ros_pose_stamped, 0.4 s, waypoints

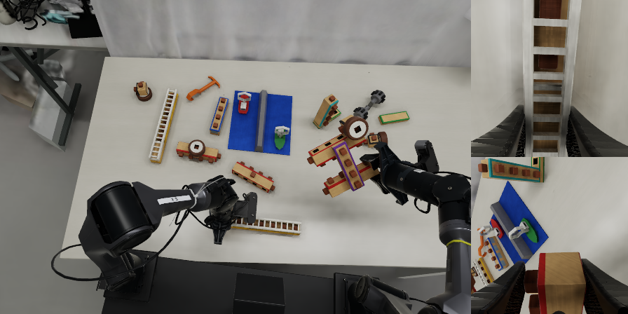R 290 -272 218, 53 37 -76, -54 -55 -64, 43. L 161 76 35, -3 0 -100, -100 0 3, 31. Camera -38 35 950, 39 3 -92, 11 -99 2
right_pose: {position: {x: 0.2903, y: -0.2722, z: 0.2184}, orientation: {x: -0.862, y: 0.374, z: -0.178, w: 0.293}}
right_gripper: {position: 0.0427}
left_pose: {position: {x: 0.1613, y: 0.0764, z: 0.0354}, orientation: {x: 0.707, y: -0.707, z: -0.011, w: 0.011}}
left_gripper: {position: 0.0312}

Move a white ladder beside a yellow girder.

right_pose: {position: {x: 0.2901, y: -0.2721, z: 0.2181}, orientation: {x: -0.862, y: 0.374, z: -0.177, w: 0.293}}
right_gripper: {position: 0.0000}
left_pose: {position: {x: 0.1569, y: 0.0953, z: 0.0430}, orientation: {x: 0.705, y: -0.709, z: -0.017, w: 0.001}}
left_gripper: {position: 0.0000}
